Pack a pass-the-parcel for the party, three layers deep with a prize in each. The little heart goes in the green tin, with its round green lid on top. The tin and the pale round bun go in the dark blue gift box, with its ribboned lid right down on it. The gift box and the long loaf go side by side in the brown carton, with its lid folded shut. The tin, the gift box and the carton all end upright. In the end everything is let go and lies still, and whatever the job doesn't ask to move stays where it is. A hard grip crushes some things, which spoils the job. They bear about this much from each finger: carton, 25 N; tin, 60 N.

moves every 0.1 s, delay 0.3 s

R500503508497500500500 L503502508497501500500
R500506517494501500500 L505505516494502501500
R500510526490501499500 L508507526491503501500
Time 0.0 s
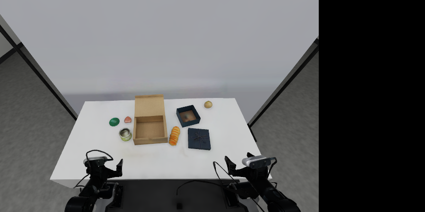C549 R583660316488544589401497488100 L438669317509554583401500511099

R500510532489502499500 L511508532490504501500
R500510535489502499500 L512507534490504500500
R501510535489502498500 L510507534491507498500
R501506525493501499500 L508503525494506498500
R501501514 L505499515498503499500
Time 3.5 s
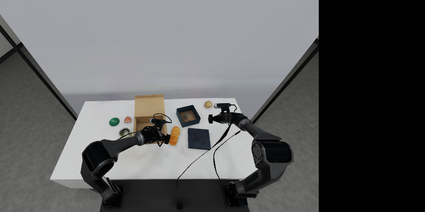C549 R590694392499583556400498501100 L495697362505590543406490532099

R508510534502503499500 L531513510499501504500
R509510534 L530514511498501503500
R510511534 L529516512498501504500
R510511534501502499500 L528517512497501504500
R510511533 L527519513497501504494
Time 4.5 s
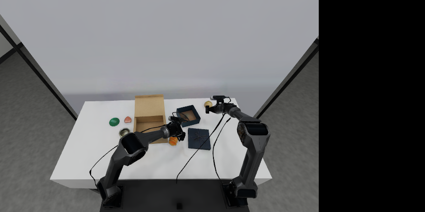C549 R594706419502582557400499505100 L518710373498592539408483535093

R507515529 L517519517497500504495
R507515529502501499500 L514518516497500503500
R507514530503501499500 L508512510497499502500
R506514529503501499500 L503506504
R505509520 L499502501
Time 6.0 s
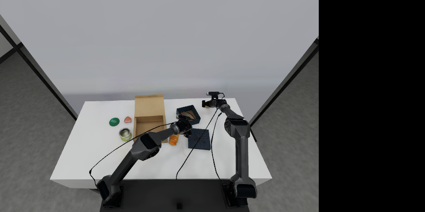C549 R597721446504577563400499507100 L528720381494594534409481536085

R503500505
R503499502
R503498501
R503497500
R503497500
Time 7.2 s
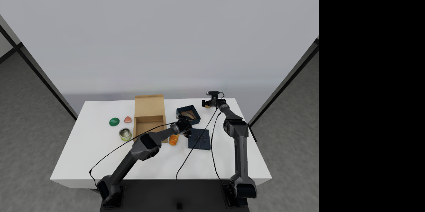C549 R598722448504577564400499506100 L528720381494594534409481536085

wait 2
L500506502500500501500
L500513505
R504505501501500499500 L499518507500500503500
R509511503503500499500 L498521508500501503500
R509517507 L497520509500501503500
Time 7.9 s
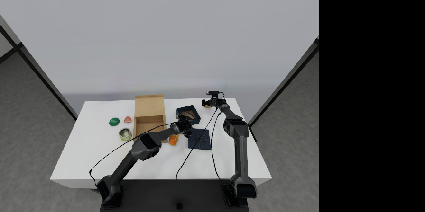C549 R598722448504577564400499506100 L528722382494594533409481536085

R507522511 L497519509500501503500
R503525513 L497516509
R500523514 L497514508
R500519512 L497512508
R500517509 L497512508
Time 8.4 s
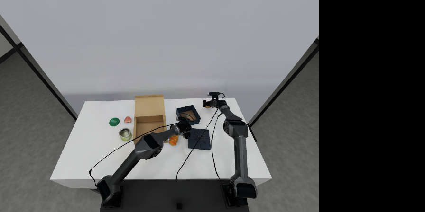C549 R601727451504575566400500507100 L528731384491594532409479537085

R499515507 L498511509
R499515506 L499511509
R499511503 L500506508
R499508501 L501502506
R499505500499500500495 L502499505502501500495
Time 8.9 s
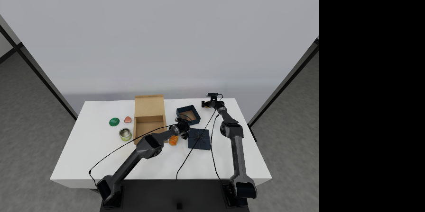C549 R601733456504574567400500506100 L526736386489595530409478536085

R500503500499500500495 L502498505502501500495
R500503499499500500492 L501498504502501500492
R499504499499500500492 L500499503502501501492
R500504499500500500492 L500499502502501501492
R500504499500500500492 L500500501501501500492
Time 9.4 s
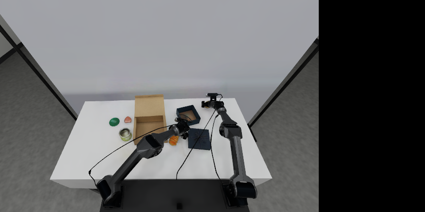C549 R601734456504575566400499506093 L526737387490594531409478536078

R500502499500500500492 L500501500500500500492
R500501500500500500492 L500501500500500500492
R500500501501500500492 L500501499500500500492
R500499501501500500492 L500501499500500500492
R500499501501500500492 L500500500500500500492
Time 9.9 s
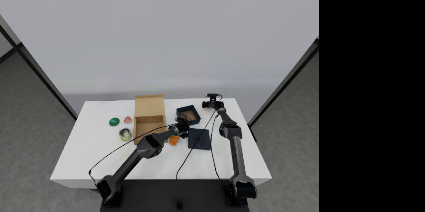C549 R601735456504576565400499506078 L526737388489594533410477537064

R500499501500501500492 L500500500500500500492
R500499501500500500492 L500500500500500500492
R500498501500500500492 L500500500500500500495
R499499500500500499493 L499500500500500500495
R499499500500500500495 L500500500500500500506
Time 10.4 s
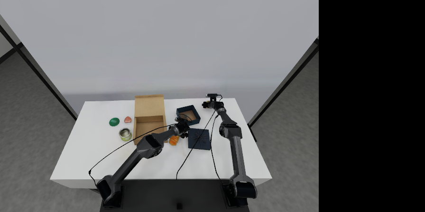C549 R601735456504575566400499507064 L526737388490594533410477537058

hold
hold
hold
R499493494500500500507 L500492497
R499486490 L501484494
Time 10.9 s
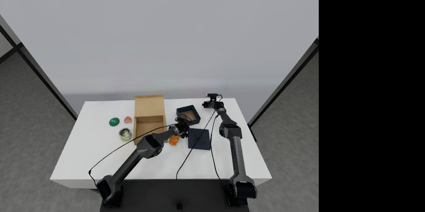C549 R601735456504575566400499507060 L526737388490594533410477537058

R499478485 L502475490
R499470485 L504466488
R498465485 L506462486499500497500
R498464485503499500500 L506461486498500496500
R493468484503496500500 L505462486496500493500
R488471483502493500500 L505463486495500491500
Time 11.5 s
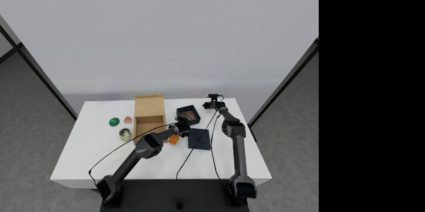C549 R601728448504577564400500507060 L526728385491594533410478537058

R481477484502489499500 L504464486494500489500
R476481485502486500500 L504464488494500489500
R473484486502483500500 L496466493495498489500
R470487486502481500500 L490469498496496489500
R468488485502481499500 L481479504497493492500
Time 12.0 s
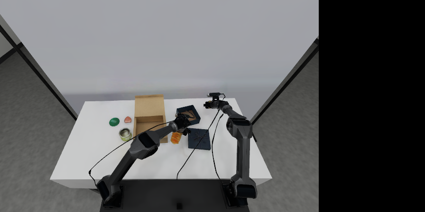C549 R596720442498576564400499497060 L528715381500596528408489538058

R467490484501480500500 L476488510499492494500
R466491483500480500500 L473495512500491497500
R466491482500480500500 L472498513500490497500
R466491482500480500500 L473497514500490497500
R465491483500480501500 L472496515501490497500
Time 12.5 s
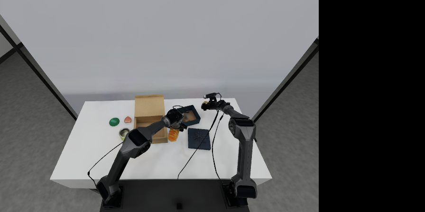C549 R584715436480575563405500469060 L518709383505597525404497529058

R464492485500480501500 L472496515501490498500
R463494485500479501500 L472496515501490498500
R462495487500479501500 L471496516501490498500
R461495490500479501500 L471496516502490498500
R461496494500479501500 L470496516502490498500
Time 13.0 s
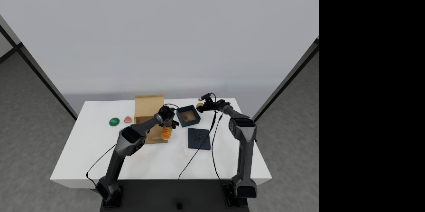C549 R572713430465575556415500447060 L507710387502597524402498518058

R462500495500480501500 L472496516502490499500
R473504495499485500500 L481496512502493499500
R477506495499487500500 L484495510502494499500
R480506496499488500500 L484496509501494498500
R480505497499488500500 L485495509501494498500
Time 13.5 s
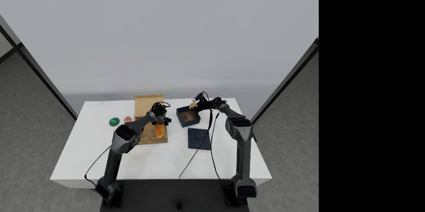C549 R558711429452574547431500428060 L494711393499597525400498505058

R483505497499489500500 L488495508502495498500
R486504497499491500500 L490495507502495498500
R488504496499492500500 L493495506501496498500
R488504496499493500500 L493495506501497499500
R488504497499493500500 L493495506501497499500
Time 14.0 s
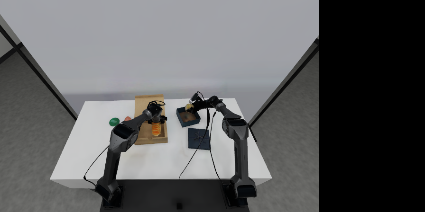C549 R552712429446574540441500420060 L488711396498597525400498499058

R488504497499493500500 L493495505501497499500
R489504497499493500500 L493495505501497499500
R492503496499495500500 L496495504501497499500
R495503496499497500500 L499495503
R497503496 L500495502
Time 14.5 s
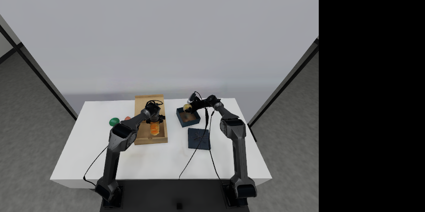C549 R548713429444574536447500416060 L486711397497597525400498496058

R498502497 L501495502
R498503497 L501495502
R498503497 L501495502
R498502497 L500495502
R499502497 L500495502
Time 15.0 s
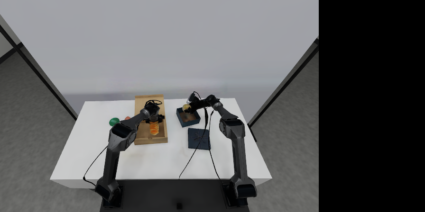C549 R548713429443574535448500415060 L485711397497597525400498495058

R499502498 L501496502
L500497501
hold
hold
hold
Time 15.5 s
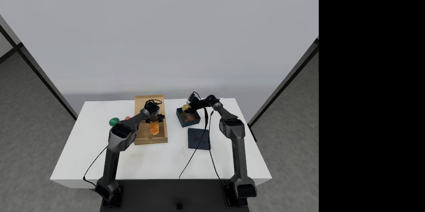C549 R547713428443574534449500414060 L485710398498597526400499494058

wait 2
R496508501 L499506501499499500500
R493516503 L498511504497497501500
R489525505 L499519504498497500500
R487529508 L499528502498498498500
R489528511 L500536500498499497500
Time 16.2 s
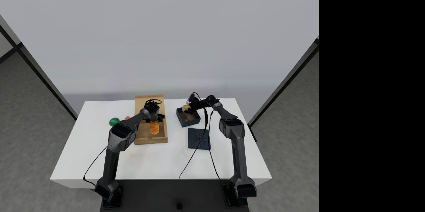C549 R546717427442575532450498413060 L485711399497597525400499492058

R491526513503502500500 L501540500499500495500
R494521512503502500500 L503542499499500495500
R496516512503502500500 L503542499499500494500
R498511511503502500500 L504537499499500495500
R498508510503502501500 L503533498499500496500
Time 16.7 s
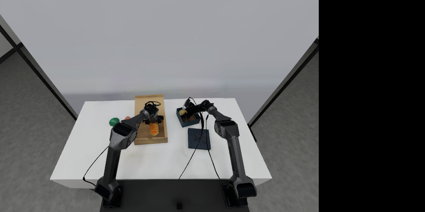C549 R541731428442576530451497413060 L484722400500597525400502491058

R499502509503502501500 L503527498
R500498508503502501500 L503524497
R500495508503502500500 L503518497
R501495508503502500500 L502514497
R501495508503502500514 L502510497499500499519
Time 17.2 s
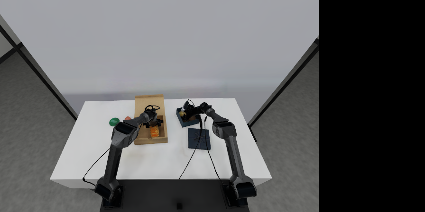C549 R541735428442576530451497413060 L484730400503597525401505491058

R501496507503502500512 L502509497499500499519
R501496506502502500507 L501509496499500499511
R500497504 L501509496
R500498502 L501508496
L501506497
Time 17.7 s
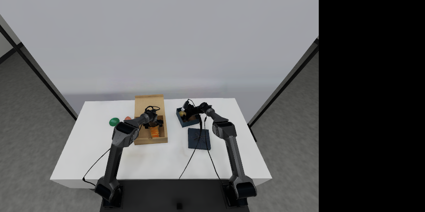C549 R541735430443575532450499414071 L485732400504597526401506491075

R506494497 L499496495
R511488494 L497486493
R516480489 L494477490500501500495
R521474489500502500500 L492468489500501500495
R523470490500509499495 L482475491499502501492
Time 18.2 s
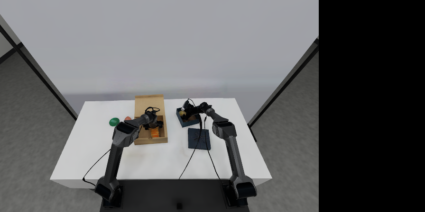C549 R541734429443576532450499414071 L484734398504597524401506490075

R522468492499515499495 L473485492498502502492
R517470492498520499492 L468496493497503503492
R513472493497523499492 L466502494497503503492
R503480490496524498492 L478511497499503502492
R494487487496524497492 L490519499500502501492
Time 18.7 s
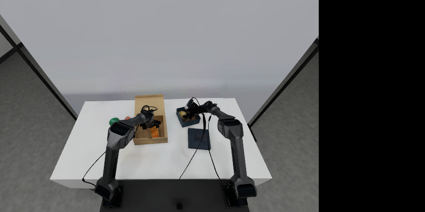C549 R548723425448576538439499421065 L477727394503597522400505492063

R483496484496523497492 L499522502501501500492
R478501483496523497492 L503525501501501500492
R477503483497524498492 L502518500500501501492
R477502484497525498492 L500513498499501501492
R480501486498523498492 L507507497499501499492
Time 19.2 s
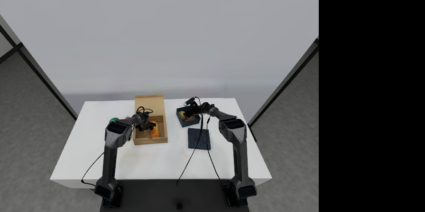C549 R545718421466580549416497446050 L472733394503598522400505493049

R482500487498521498492 L515503499500501495492
R490499492499514498492 L523499501501502492492
R498498496500507498492 L529498501501502490492
R504498498500503498495 L530498501501502490492
R506498499 L529497502501502491492
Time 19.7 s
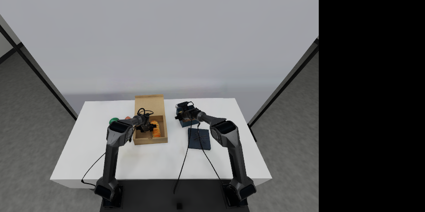C549 R535719415484583553404499473034 L475737394508597521401510492033

R505498499 L524496503502502493492
R504498499 L521495504502502495492
R504499498 L518495504502501496492
R503499498 L517495504502501497492
R502500499 L513496504502501498493
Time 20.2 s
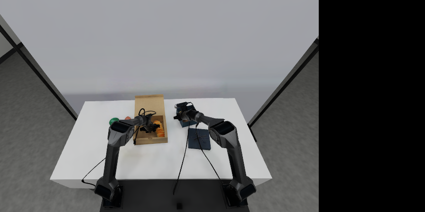C549 R535719415486583554403499475031 L482737393517596521402519492020

L513495504502502499494
L514495504502502499495
L515495504
L513496503
L509496502
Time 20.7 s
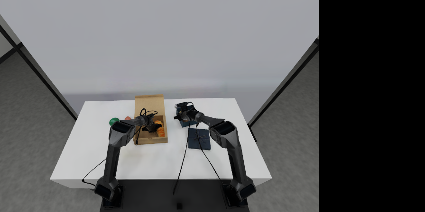C549 R536719415486583554403500475031 L486737394519596521403521493007

L507497501
L506497501
L505497501
L505497501
L504497501
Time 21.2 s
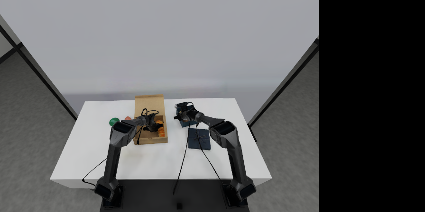C549 R536719415486583554403500475031 L488737394520596522403522494005

L503498501
L502498500
hold
hold
hold
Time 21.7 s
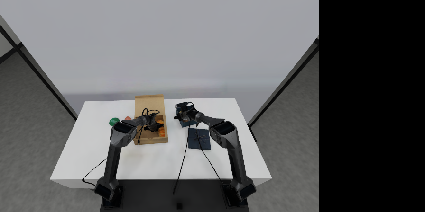C549 R536719415486583554403500475031 L489736395521595522403522494005

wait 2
L494493500
L488486499
L481478500
L476472500501500500500
L472471502503502501500
L471472503505503502500
L472473503506504502500
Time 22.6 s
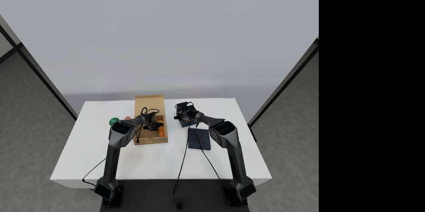C549 R536719415486583554403500475031 L485729395520595523402522496005

L472474504507505503500
L471474504507505503500
L471474505507505503500
L469476507508506503500
L467478508508506503500
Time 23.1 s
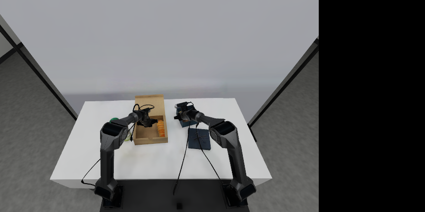C549 R536719415486583554403500475031 L477719396520594529402520502005

L465483509508506503511
L465486511509505502512
L465490513509505502518
L464493514509505502512
L464496515509505502518
